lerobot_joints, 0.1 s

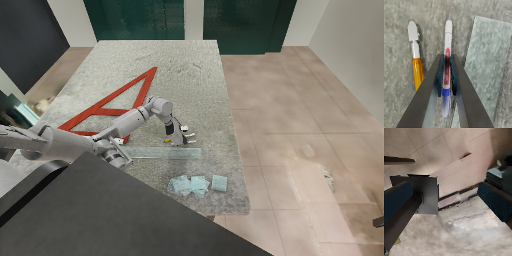R joints -49 57 79 -101 47 131 21, 417 -413 257, 3 3 -100, 1 -100 -3, 94. L joints -117 -85 109 -64 -27 70 40, 559 344 28, 25 -31 -92, -79 -62 0, 8. Torso joints 311. Base. Head 29 48. Camera 51 28 814, 58 31 -75, 47 -88 0
{"right_j1.pos": -48.5, "right_j2.pos": 57.3, "right_j3.pos": 79.2, "right_j4.pos": -101.3, "right_j5.pos": 46.9, "right_j6.pos": 131.1, "right_j7.pos": 20.9, "right_grip.pos": 100, "left_j1.pos": -117.0, "left_j2.pos": -85.0, "left_j3.pos": 108.8, "left_j4.pos": -64.0, "left_j5.pos": -27.3, "left_j6.pos": 70.0, "left_j7.pos": 40.0, "left_grip.pos": 9, "t1.pos": 310.9, "forward.pos": 0.0, "left.pos": 0.0, "turn_left.pos": 0.0, "pan.pos": 28.5, "tilt.pos": 48.4}

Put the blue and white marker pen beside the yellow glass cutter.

{"right_j1.pos": -48.5, "right_j2.pos": 57.3, "right_j3.pos": 79.2, "right_j4.pos": -101.3, "right_j5.pos": 46.9, "right_j6.pos": 131.1, "right_j7.pos": 20.9, "right_grip.pos": 100, "left_j1.pos": -117.0, "left_j2.pos": -85.0, "left_j3.pos": 108.8, "left_j4.pos": -63.6, "left_j5.pos": -27.3, "left_j6.pos": 69.8, "left_j7.pos": 40.0, "left_grip.pos": 0, "t1.pos": 310.9, "forward.pos": 0.0, "left.pos": 0.0, "turn_left.pos": 0.0, "pan.pos": 28.5, "tilt.pos": 48.5}
